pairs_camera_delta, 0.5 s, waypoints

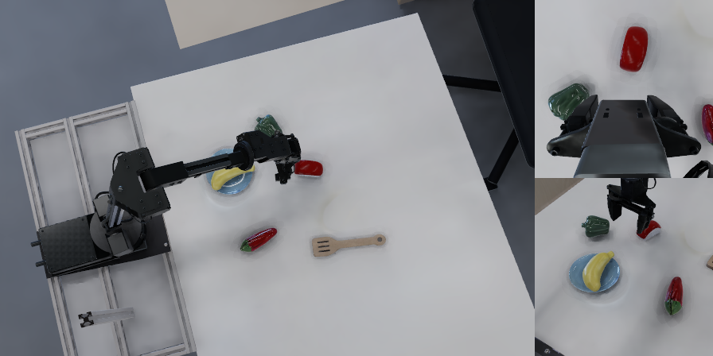R 25 -32 1407, 2 14 99, 12 98 -14, 55. Camera 1452, 0 -16 -99

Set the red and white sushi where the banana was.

position x=+55 y=+6 z=+9 rotation rx=-0.6 ry=+1.4 rz=+11.5 grip=+1
